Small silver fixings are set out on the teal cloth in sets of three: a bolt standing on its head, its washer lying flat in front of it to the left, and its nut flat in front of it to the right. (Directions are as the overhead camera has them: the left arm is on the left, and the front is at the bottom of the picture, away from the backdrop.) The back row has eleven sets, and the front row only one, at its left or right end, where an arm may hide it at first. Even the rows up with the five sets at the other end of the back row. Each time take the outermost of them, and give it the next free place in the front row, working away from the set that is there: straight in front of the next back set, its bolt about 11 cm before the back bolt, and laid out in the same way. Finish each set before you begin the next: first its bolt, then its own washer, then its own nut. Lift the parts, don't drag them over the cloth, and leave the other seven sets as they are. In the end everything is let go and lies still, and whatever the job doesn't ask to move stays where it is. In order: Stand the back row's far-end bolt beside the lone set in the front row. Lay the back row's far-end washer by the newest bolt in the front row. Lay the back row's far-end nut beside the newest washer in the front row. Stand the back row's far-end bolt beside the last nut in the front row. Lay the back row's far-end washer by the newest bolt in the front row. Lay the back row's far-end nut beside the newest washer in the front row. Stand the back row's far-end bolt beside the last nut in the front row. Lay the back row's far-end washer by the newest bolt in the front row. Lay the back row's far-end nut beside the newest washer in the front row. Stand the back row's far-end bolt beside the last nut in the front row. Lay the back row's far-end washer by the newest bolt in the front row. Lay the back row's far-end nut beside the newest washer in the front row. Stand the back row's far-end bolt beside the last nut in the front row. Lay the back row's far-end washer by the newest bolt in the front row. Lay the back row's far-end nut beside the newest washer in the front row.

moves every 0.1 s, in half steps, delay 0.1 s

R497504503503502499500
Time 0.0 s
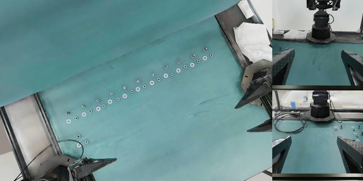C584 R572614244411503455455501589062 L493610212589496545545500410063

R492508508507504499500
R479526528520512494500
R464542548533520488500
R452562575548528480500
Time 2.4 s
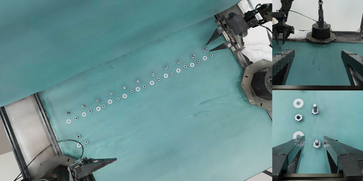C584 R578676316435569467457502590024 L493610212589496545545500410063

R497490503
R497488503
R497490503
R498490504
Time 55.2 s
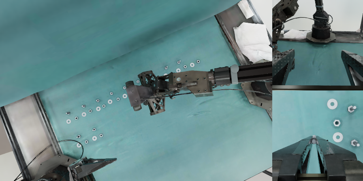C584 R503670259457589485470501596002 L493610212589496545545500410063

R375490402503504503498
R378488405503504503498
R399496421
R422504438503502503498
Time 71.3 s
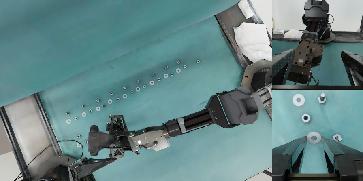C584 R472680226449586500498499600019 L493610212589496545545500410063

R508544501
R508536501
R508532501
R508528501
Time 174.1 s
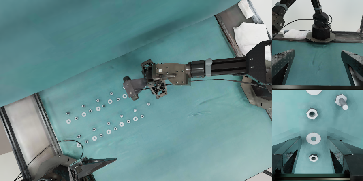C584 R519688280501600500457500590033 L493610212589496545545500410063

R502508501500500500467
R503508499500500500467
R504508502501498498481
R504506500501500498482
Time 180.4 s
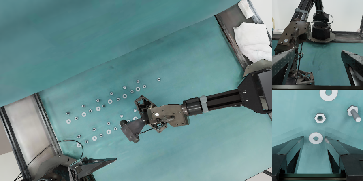C584 R516687246501600500438500579027 L493610212589496545545500410063

R498470499
R497460501
R497452512
R501454522
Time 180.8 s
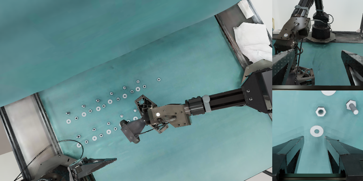C584 R516682247502600501438501578027 L493610212589496545545500410063

R512464558501496503500
R524480591
R532494623501496498500
R536500642501494498500
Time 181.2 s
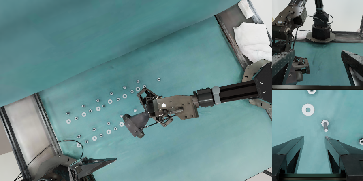C584 R519676256500600500435500576027 L493610212589496545545500410063

R536508633501496498500
R534514617501496498500
R527518584
R520522554
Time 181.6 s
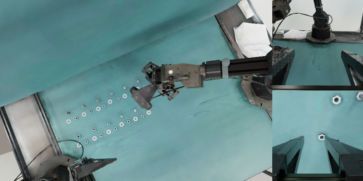C584 R524676278501600500432500573027 L493610212589496545545500410063

R512520527
R509518515
R506514507
R502510505
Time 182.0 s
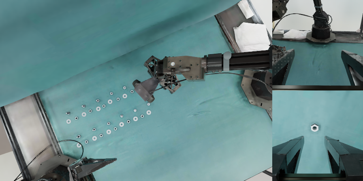C584 R526678282500600500432500573027 L493610212589496545545500410063

R505510504
R505510504
R505510504
R503510503
R501508503
R501508503
R501506503
R502506501
R503506499
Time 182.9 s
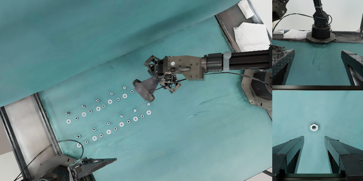C584 R526678283501600501432500573027 L493610212589496545545500410063

R501504498
hold
hold
hold
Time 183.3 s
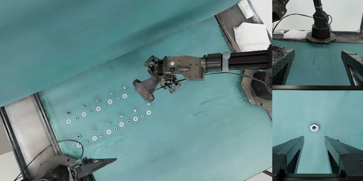C584 R526679283501600501432500573027 L493610212589496545545500410063

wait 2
R500512500
R498522499
R500532500
R503538499
R502536496
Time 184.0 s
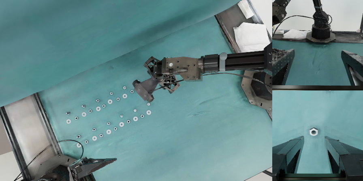C584 R526683283501600501432500573027 L493610212589496545545500410063

R501530498
R502518501
R502510501
R501506498
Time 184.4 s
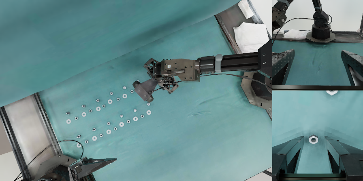C584 R526687283501600500432500573027 L493610212589496545545500410063

hold
hold
hold
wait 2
R500500500500498500473
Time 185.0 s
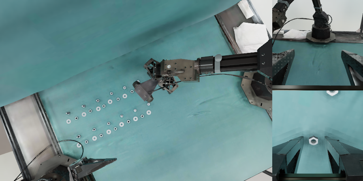C584 R526688283501600500432501573027 L493610212589496545545500410063

R500500500500498500473
R501500498500498500487
R500498500499500502490
R500498500500500500490
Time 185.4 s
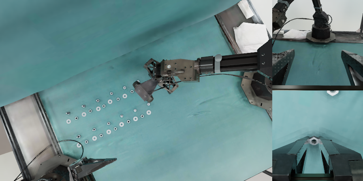C584 R526688283501600500431501573011 L493610212589496545545500410063

R500500500500500500490
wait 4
R500490500
R500482500
R500464500
R496446500
R488434482500510504490
R483434464501520507490
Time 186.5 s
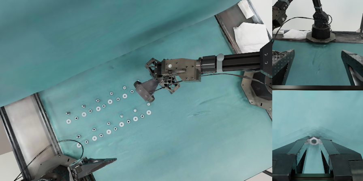C584 R528684283504600500432503573011 L493610212589496545545500410063

R480446421501542507490
R474458384501558507490
R475472363499564506490
R475482358500564504490
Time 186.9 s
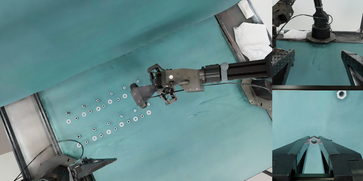C584 R526678270503600501457501590011 L493610212589496545545500410063

R480500386500552504490
R485512415501540503490
R487520451499522502490
R488528477499510502490
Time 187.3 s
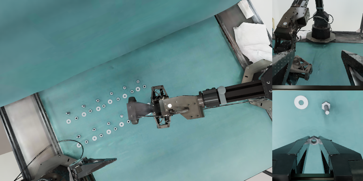C584 R524679252502600501487499599011 L493610212589496545545500410063

R490530489
R490532493
R494524493
R496520494
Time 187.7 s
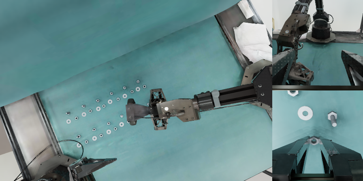C584 R523685251502600501489500599011 L493610212589496545545500410063

R499512493
R500506496
R498500495
R500500496
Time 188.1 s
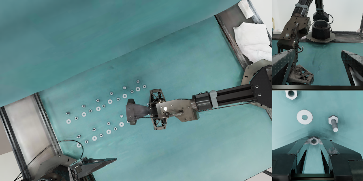C584 R523687251502600500490500599011 L493610212589496545545500410063

R498500495
R498500495
R498500495499502502514
R500500496499500502511
R500498496500500500508
hold
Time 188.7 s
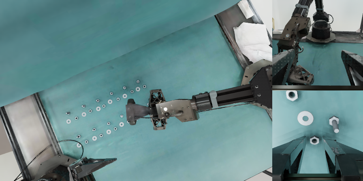C584 R523687250501600500490500600021 L493610212589496545545500410063

hold
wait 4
R496496498
hold
hold
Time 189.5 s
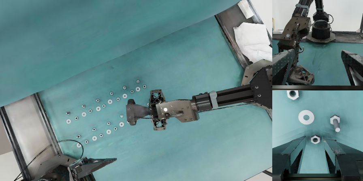C584 R523687250502600500491500600021 L493610212589496545545500410063

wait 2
R502494501
R500486500
R500466500
R497446501
R496426498
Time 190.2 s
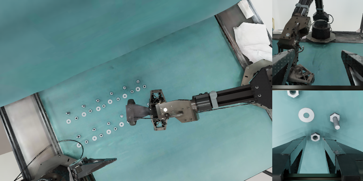C584 R524685250503600501491499600021 L493610212589496545545500410063

R496414500499498506500
R516414503499494508528
R535418509500488511528
R580430517498478514517
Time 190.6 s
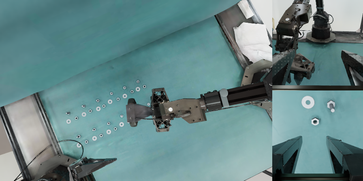C584 R525674250501600501489499599039 L493610212589496545545500410063

R611444525497470516500
R630466526494464519500
R639488528494462519500
R620502524495470515500
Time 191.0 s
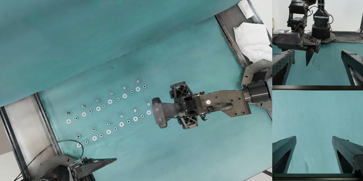C584 R543665254491600498470500595049 L493610212589496545545500410063

R599506523495478511500
R563508516498486506500
R538508512497494501500
R519508511
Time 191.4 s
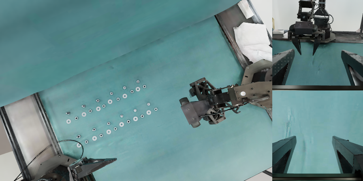C584 R558664256484599493456499590049 L493610212589496545545500410063

R509508508
R505508509
R505508509
R505508509
R505508509
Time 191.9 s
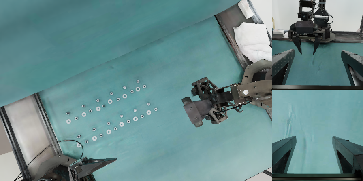C584 R559664257484599493456500590049 L493610212589496545545500410063

R504508506
R503506503
R501504503
hold
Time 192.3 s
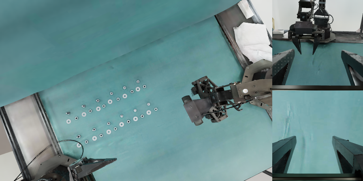C584 R559665257485599493457500590049 L493610212589496545545500410063

hold
hold
hold
hold
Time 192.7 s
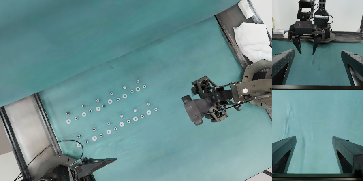C584 R559665258485599493457500590049 L493610212589496545545500410063

hold
hold
hold
hold
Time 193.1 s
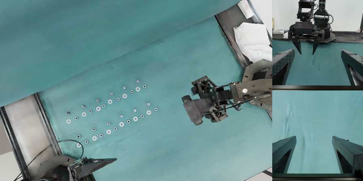C584 R560665258485599493457500590049 L493610212589496545545500410063

hold
hold
hold
hold
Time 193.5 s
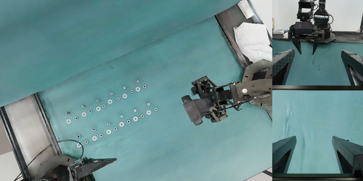C584 R560665258485599493457500590049 L493610212589496545545500410063

done
